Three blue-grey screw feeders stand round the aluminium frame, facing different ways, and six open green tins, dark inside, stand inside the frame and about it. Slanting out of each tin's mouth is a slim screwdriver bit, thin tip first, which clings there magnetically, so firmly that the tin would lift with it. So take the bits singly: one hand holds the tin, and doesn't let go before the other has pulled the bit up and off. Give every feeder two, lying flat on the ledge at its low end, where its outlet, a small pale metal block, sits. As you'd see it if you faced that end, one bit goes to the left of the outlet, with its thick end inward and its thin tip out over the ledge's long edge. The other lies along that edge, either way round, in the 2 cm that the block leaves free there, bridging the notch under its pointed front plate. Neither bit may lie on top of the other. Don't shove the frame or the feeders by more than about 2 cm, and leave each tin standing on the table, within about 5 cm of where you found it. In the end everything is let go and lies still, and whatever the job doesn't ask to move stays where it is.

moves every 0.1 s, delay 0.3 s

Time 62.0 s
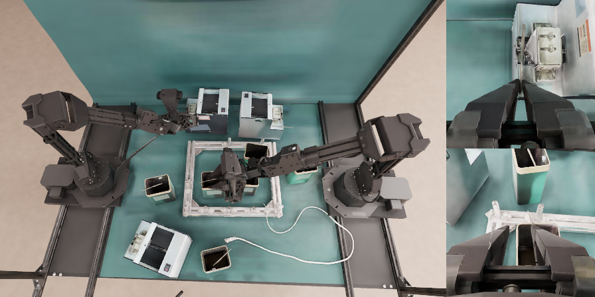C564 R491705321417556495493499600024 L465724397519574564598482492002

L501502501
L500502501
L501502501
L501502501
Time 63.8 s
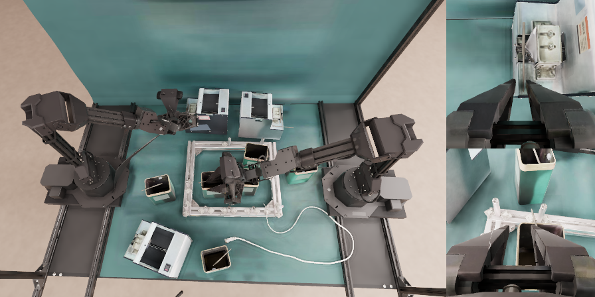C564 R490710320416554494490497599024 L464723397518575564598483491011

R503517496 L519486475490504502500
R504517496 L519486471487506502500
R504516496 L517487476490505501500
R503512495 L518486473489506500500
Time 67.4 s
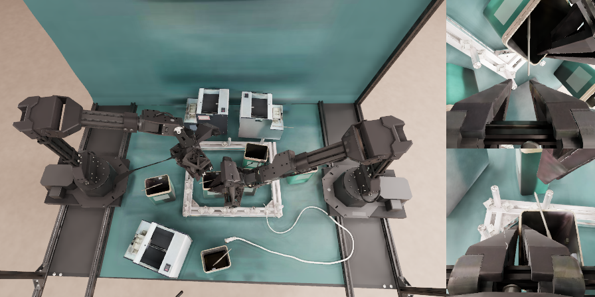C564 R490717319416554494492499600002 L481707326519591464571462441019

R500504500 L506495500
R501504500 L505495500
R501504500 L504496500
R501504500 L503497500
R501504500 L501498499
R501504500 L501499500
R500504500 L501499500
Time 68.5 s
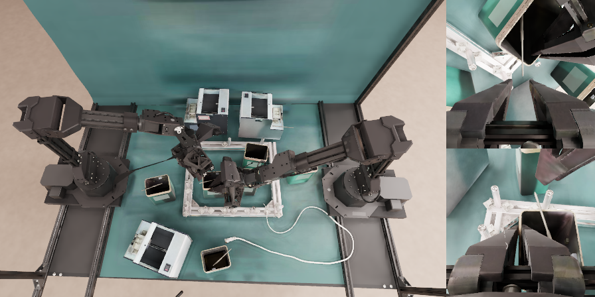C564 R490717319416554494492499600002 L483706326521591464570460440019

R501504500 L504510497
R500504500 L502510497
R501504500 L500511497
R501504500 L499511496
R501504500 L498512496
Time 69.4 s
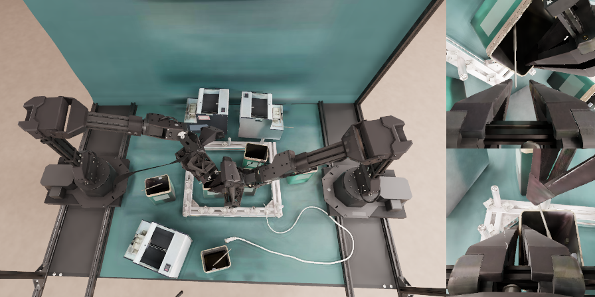C564 R490717319416554494492499600002 L486709324523590464570459441019

R500503500 L496508498
R501503500 L496505499
R501504500 L495505499
R501504501 L496505499
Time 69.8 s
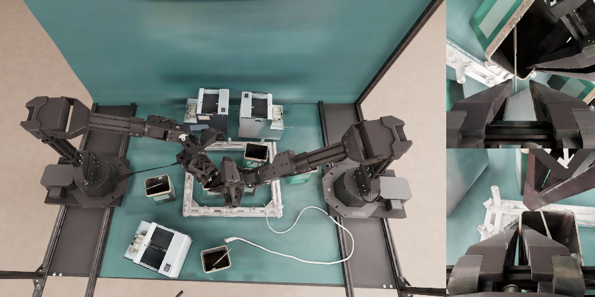C564 R490717319416554494492499600002 L487711323523590464570459442019

R500504501 L495505499
R500503500 L497504499
R500504500 L498503500
R501504500
R501503500
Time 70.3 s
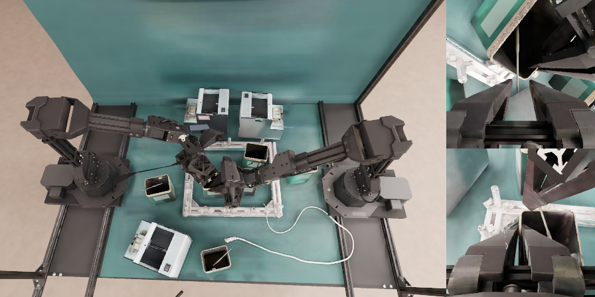C564 R490717319416554494492499600002 L486712323522591464570460442019

R501503500
R501503500
R501504500 L500499500500500500482
R500504500 L500500500500500500482
R501504501 L500500500500500500493
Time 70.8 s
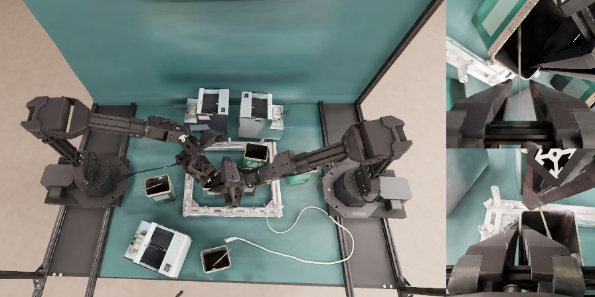C564 R490717319416554494492499600002 L486712323522591464571460442019

R501504501
R501504501
R500504500
R501504501
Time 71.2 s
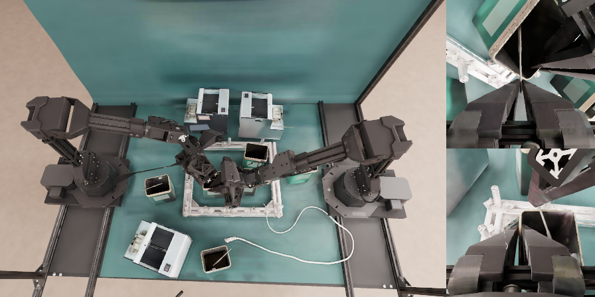C564 R490717319416554493492499600002 L486712323522591464571460442001

R501504500
R501504500 L499497499
R501504500 L497495498
R500504500 L494491497
R501504500 L492487495
R501504501 L493474498
R501504501 L494464500501502499500
R501503501 L497460515505501497500
R501503500 L498461525509500495500
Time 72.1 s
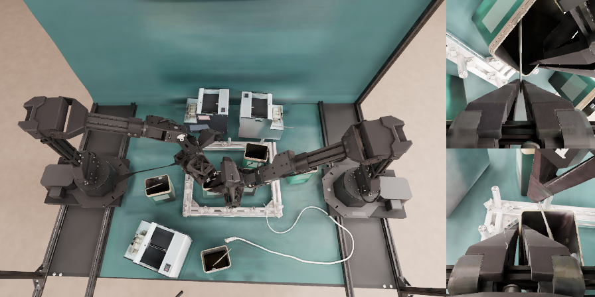C564 R490717319416554493492499600002 L484710322522591464572460443001

R501504501 L498463533510499495500
R501504501 L497468540511497495500
R501503501 L495471542512497495500
R501503501 L494473544513497495500
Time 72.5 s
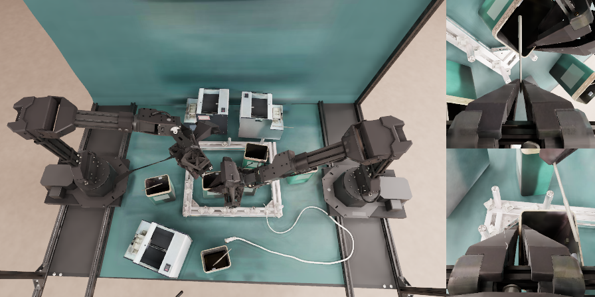C564 R490717319416554493492499600002 L482700326522592468570462439001

R501504500 L496480530509498496500
R501503501500501499523 L495483532510498496500
R501501500500501499523 L493484536512498496500
R501498500500500499516 L492482544514497496500
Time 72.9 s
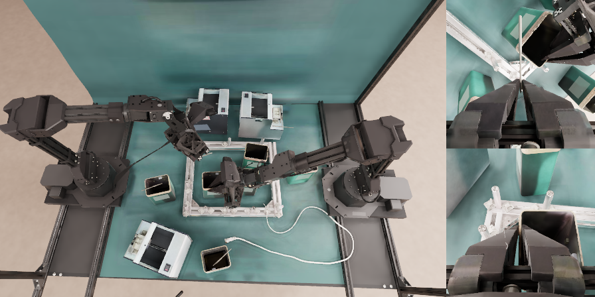C564 R490717319416554493492499600002 L480692338526594480570467437001

R498495502 L494485533511498497500
R498494502 L494489533511497497500
R497492504 L492490538513497497500
R497493504 L489491546515496497500
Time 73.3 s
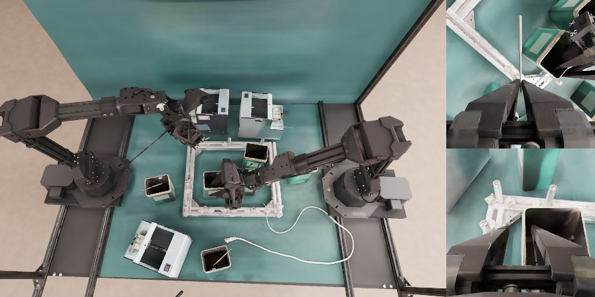C564 R491719318418556493492500600024 L478689349529595492571473435001

R497493504 L491494534511497498500
R497489503 L489499533511498499500
R497485503 L487502536513499500500
R496481504 L485503544516497500500
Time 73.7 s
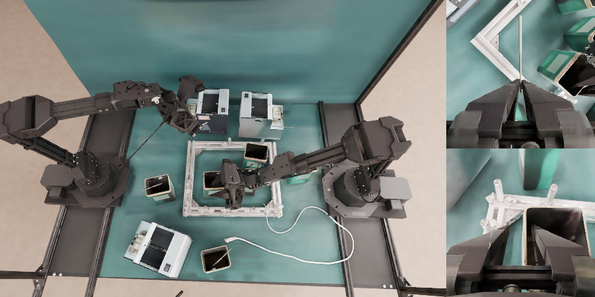C564 R491719318418556493491500600024 L477687360532594505572479434001

R495481504500501503500 L488502533511498500500
R494473504500501504500 L488503532511499500500
R493465503500501505500 L486507535513500501500
R492459503500500506500 L484509542516499502500
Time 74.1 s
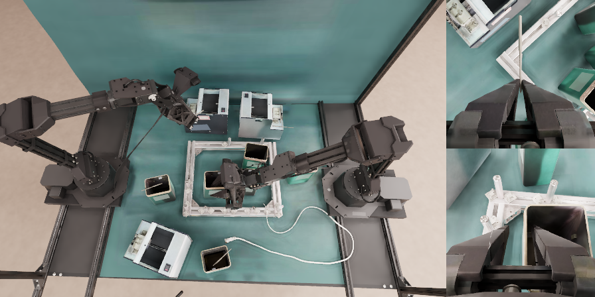C564 R492720318419559493492500600024 L473688372533593519573487433001

R491459501500500506500 L482510543517500502500
R491460502501499506500 L481512543517502503500
R491462501501499506500 L483511538516503503500
R498477502503503501500 L482512538517505504500
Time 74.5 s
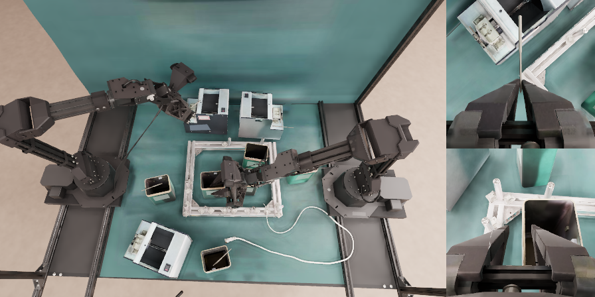C564 R493716319420560494493501600024 L470691383532589531574497432001

R502487502503504497500 L481514538518506504500
R502490503505507498500 L486510527512504503500
R499488502505506501500 L490506518508503503500
R502483506510509503500 L488508520510506504500
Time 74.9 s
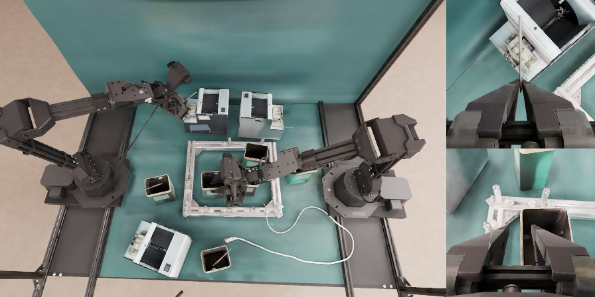C564 R494713319422562496496500600024 L465696395532583546570512430001

R505480509513511504500 L484514528515510506500
R509472508514512509500 L482516531517513507500
R510464507512512514500 L484516529516514507500
R510454501510509520500 L487515523515515508500
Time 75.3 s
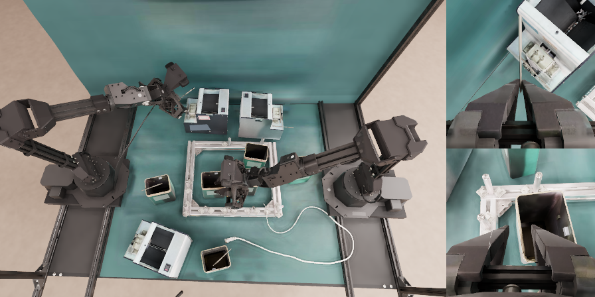C564 R496714320425566508508497600024 L462700402533577554565523428001

R511449498508507523500 L489514520514516508500
R512448491505503525500 L491512517513517508500
R514450486502500525500 L492511515512517508500
R509463489502498518500 L494507510508511506500
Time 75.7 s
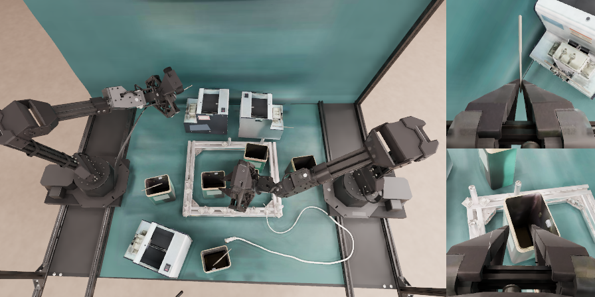C564 R501706321420553527525488596024 L457705411538569562550541424001

R511468485501495517540 L496507508507512506500
R515470481498494518540 L496509507507514507500
R512473484499495515532 L496507507505511505500
R511482477499492514512 L496509506505510505500
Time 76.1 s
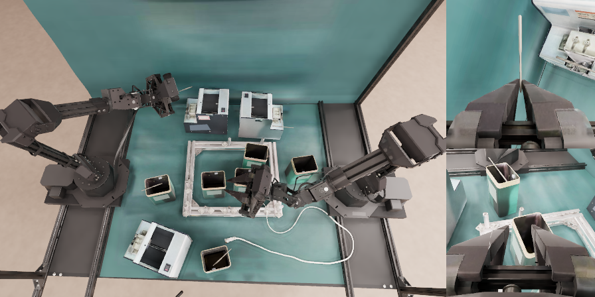C564 R505694315410533528527492596031 L456708415544564563532554423001

R512490471498490514500 L498510505505512506500
R512492471499490512500 L498509505505511506500
R508502468501489509500 L498510505504510505500
R504512470501490507500 L500511504504510505500
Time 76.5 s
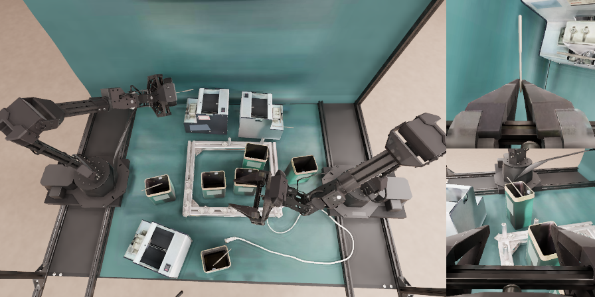C564 R510690308404519520520500598069 L456710417550562561517562423001

R503519468501490506500 L501512504504510505500
R502511476501492505500 L500508504503506503500
R501514477501493504500 L500509504502503501500
R500519477501493503500 L502510503
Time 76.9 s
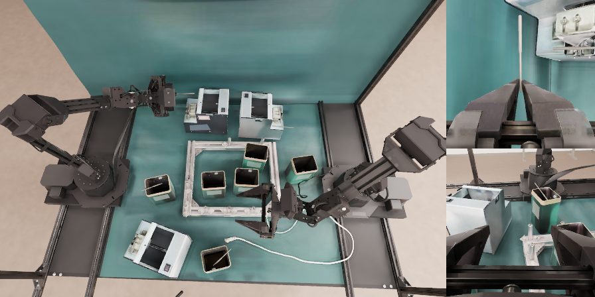C564 R512693296401511507507503600069 L457713418554561557501568426001

R501524472501492503500 L502510504500500500500
R500516479502494503500 L501509503
R500517480501494502500 L501504502
R499520479500494502500
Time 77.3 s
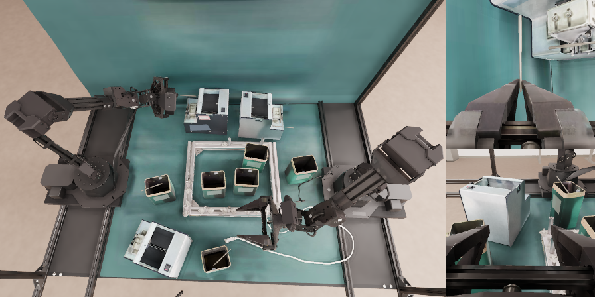C564 R513701287400509498498503600069 L458716419556561556495571429001

R499524474501492502500
R498514480500494503500
R497513483500495503500
R496513484500496503500
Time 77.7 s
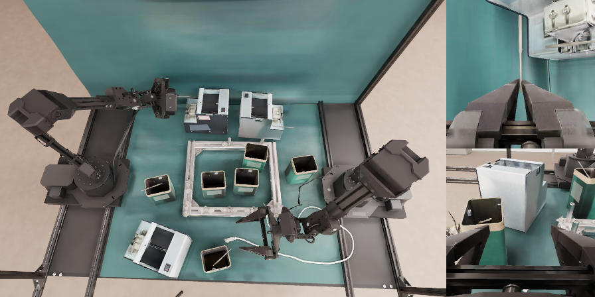C564 R514711280401510490490501599069 L458717419555561556495570429001

R497514484500496502500
R497511485499496502500
R496507488499497502500
R496501492499498503500
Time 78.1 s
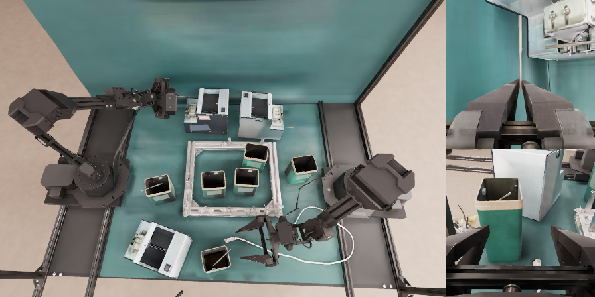C564 R515719274402511484483500599069 L458718419556561556495570429001

R495499493499499503500
R493498494499499503500
R493498493499499503500
R493498493499499503500
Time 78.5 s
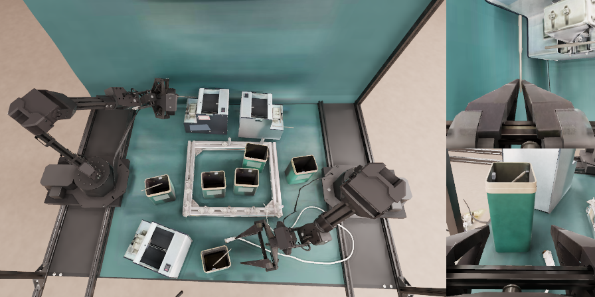C564 R515725271403513480480499598069 L458717419556561556495570429001

R493498494499499503500
R493498494499499503500
R493496495498499503500
R494494497498500503500
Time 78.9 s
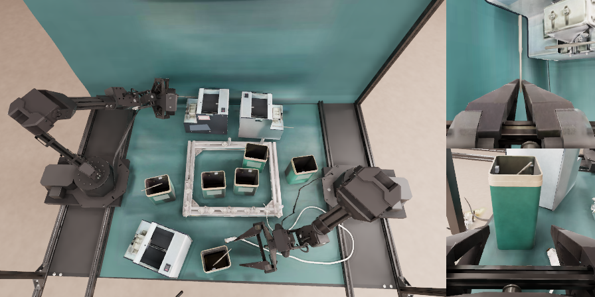C564 R514727270403513479479499598069 L458717419556561556495570429001

R494491498498500503500
R494491499499500503500
R494491499499500503500
R494491500498501503500
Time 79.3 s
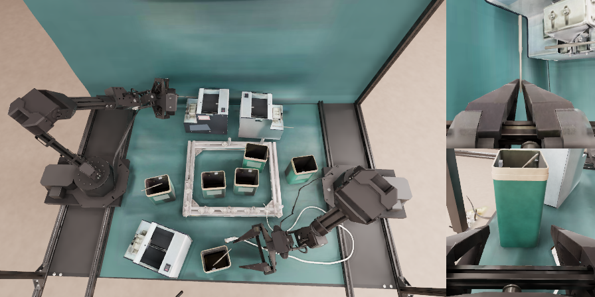C564 R514729269403514478478499597069 L458718419556561556495570429001

R495492501499501503500
R496494500
R498496501
R498497501
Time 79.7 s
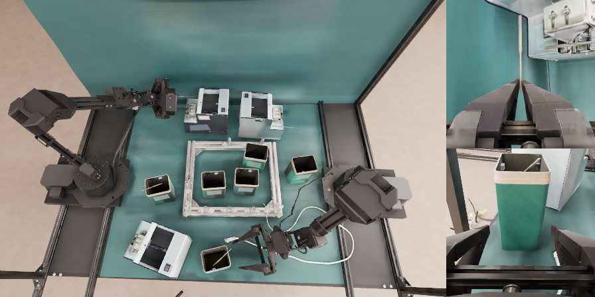C564 R513728268403512477477499597069 L458718419556561556495570429001

R499499502
R499499501
hold
hold
hold
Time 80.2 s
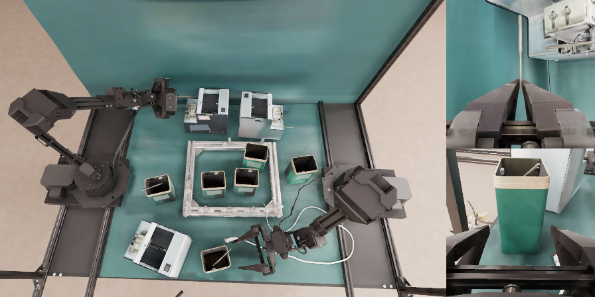C564 R513727268403511478477500597069 L458717419556561556495570429001

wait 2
L502506501
L504511502501500501500
L505514503
L505510500
L506508499
L505509497
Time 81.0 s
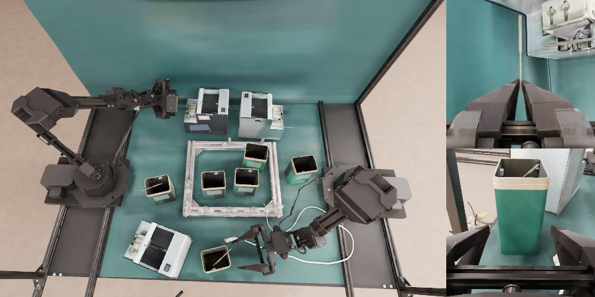C564 R512727268403511478478499597069 L458720420555561557494571430001

L506509497
L505508496
L504509496
L504510495
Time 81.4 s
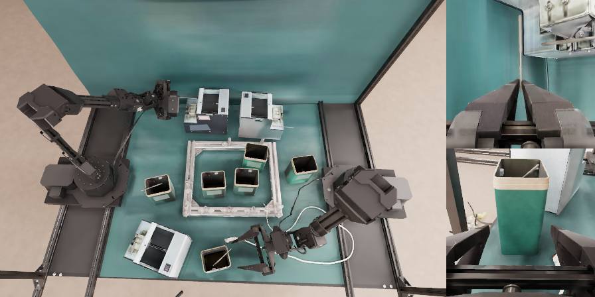C564 R512727268403511478478499597069 L458722421554561558495571430001

L503509494
L503505494
L503504493
L502504493
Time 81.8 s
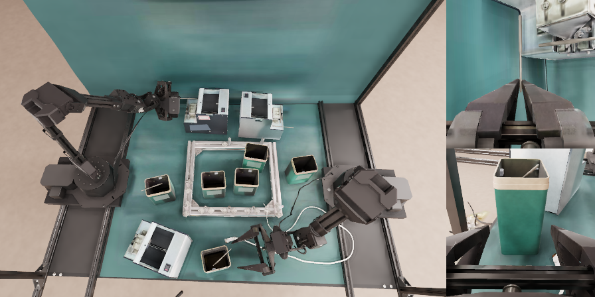C564 R512727268403511478478499597069 L459724422555560558496571430001

L502504494
L502504494
L501504494
L501503495
L500503498
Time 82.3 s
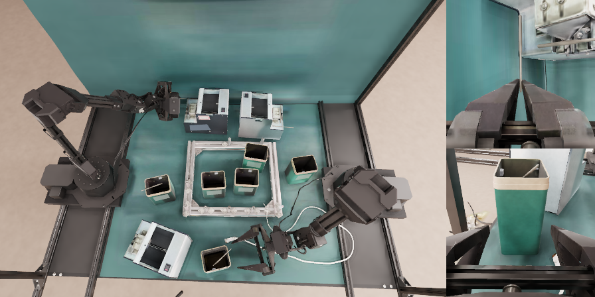C564 R512727268403511478478499597069 L459725422555560558496571430001

L500502498
hold
hold
hold
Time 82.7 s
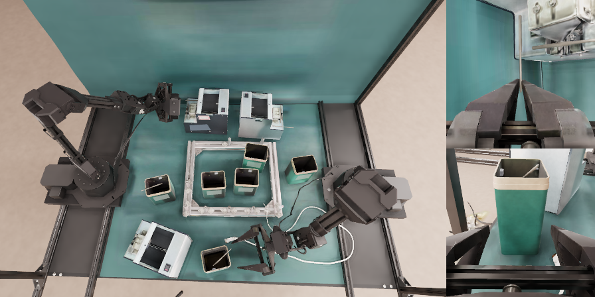C564 R512727268403511478478499597069 L459725420555561557495571430001

R492500499500501500500 L500502499
R484501496499502500500 L501503498
R481503496 L501503498500501501514
R483507497 L501502499500501501514
R485510498 L500500500500501500510
R486511497
R486510496 L499494500
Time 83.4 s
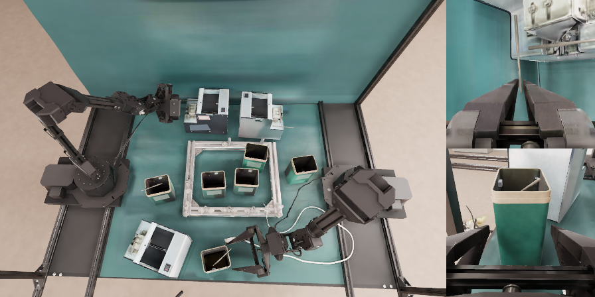C564 R508725267403509479479501598069 L459726420555561557495570429009

R487510497 L499491497
R489509497 L498486492
R492509498 L497481489
R496509498 L505476482503503502500
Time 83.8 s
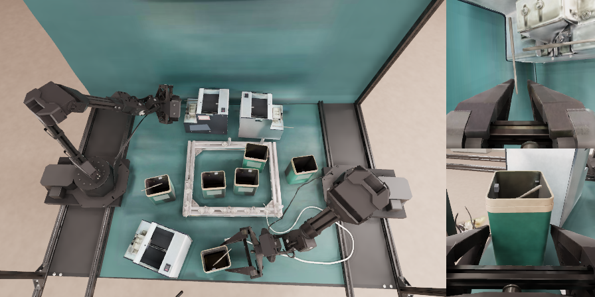C564 R502726266403509480480501598069 L459727419555562556493570429014

R499508499 L513472477505507504500
R500508499 L518472475505510504500
R500508500 L520473474504511504500
R500508500 L519474474505512506500
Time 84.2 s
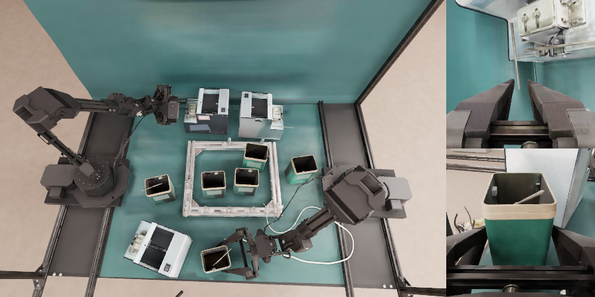C564 R500726266403509480480501598069 L459722414555562556490571430014

R500507500 L521474474505512506500
R500506500 L525474474505513506505
R500504500 L527474475505514506505
L525477479505513505500
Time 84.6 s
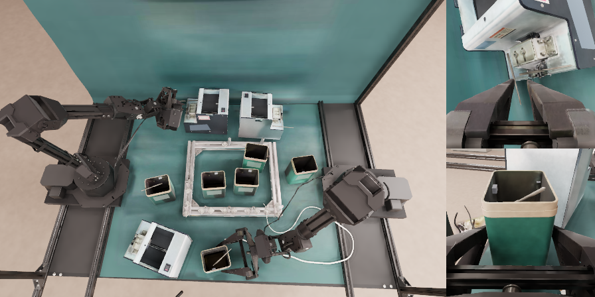C564 R500727265403510479479500598069 L465715403558564550476573436014

R500500500501500500483 L526479478503513504500
R500500500500500500483 L529479477503514505500
R500500500500500500490 L525482480502511504500
R499499500500501500490 L526484480502512504500
